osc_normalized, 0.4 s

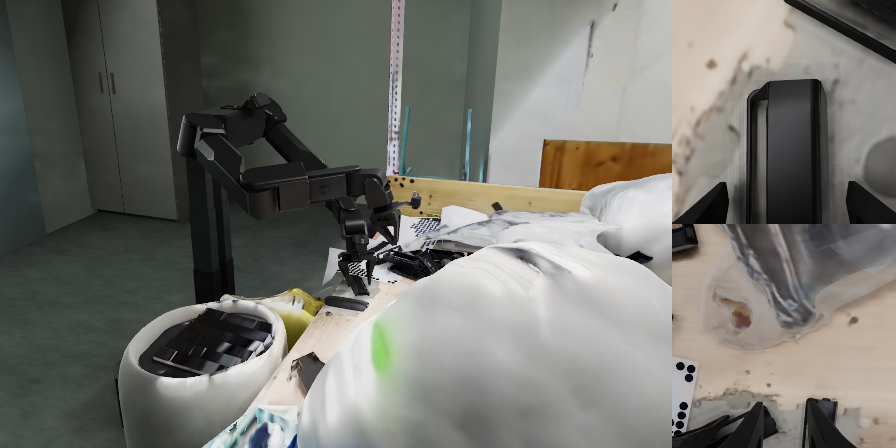R 614 -245 194, 34 3 -94, 8 -100 -1, 22. L 496 -184 19, 25 -43 -86, -86 -50 0, 59. Camera 984 -1733 795, -32 88 -34, 94 34 0

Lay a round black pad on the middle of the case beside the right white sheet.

[0.000, 0.000, 0.000, 0.000, 0.000, 0.000, 0.60, -0.021, 0.047, 0.068, 0.006, 0.000, 0.008, -0.20]
